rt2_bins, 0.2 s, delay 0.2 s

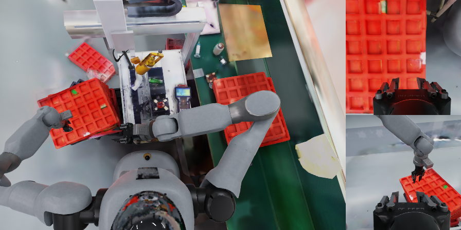R 243 158 246, 0 77 -64, 100 0 0, 40. L 333 479 -112, 0 0 -100, -90 -44 1, 41. Camera 156 4 1161, 19 -14 -97, -2 -99 13

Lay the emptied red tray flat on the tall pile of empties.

0 128 128 128 128 128 128 149 128 128 128 128 128 128 149
